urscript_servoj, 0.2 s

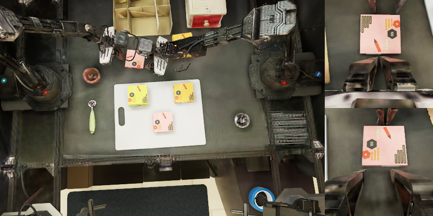R joints -11 26 19 1 7 -2, 91 54 13, 10 61 -79, 99 -16 1, 40. L joints 34 2 51 -59 25 94, 121 159 15, -10 -51 -86, -99 16 3, 4. Camera -312 13 1002, 20 -1 -98, -5 -100 0
servoj([-0.1845, 0.4518, 0.3245, 0.0261, 0.1237, -0.0393]) # right
rq_move(76) # right
servoj([0.5914, 0.0337, 0.8953, -1.0312, 0.4370, 1.6490]) # left
rq_move(238) # left

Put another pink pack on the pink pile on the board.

servoj([-0.1834, 0.4587, 0.3153, 0.0168, 0.1257, -0.0285]) # right
rq_move(78) # right
servoj([0.5826, 0.0403, 0.8853, -1.0243, 0.4369, 1.6472]) # left
rq_move(241) # left
